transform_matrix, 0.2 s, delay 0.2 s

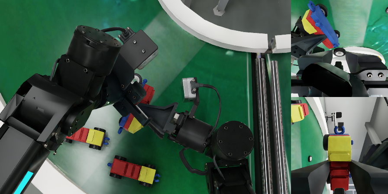R 452 63 135, 20 98 -1, 0 1 100, 31. L 492 85 183, 46 -32 -83, 56 83 -1, 27. Camera 328 19 750, 24 6 -97, 24 -97 0
right matrix: -0.979 0.002 0.202 0.452 0.202 0.005 0.979 0.063 0.001 1.000 -0.006 0.135; gripper: 0.031
left matrix: -0.693 0.557 0.458 0.492 0.459 0.831 -0.315 0.085 -0.556 -0.008 -0.831 0.183; gripper: 0.027

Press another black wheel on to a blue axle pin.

right gripper: 0.017
left matrix: -0.680 0.578 0.451 0.487 0.476 0.816 -0.327 0.075 -0.557 -0.008 -0.830 0.182; gripper: 0.014
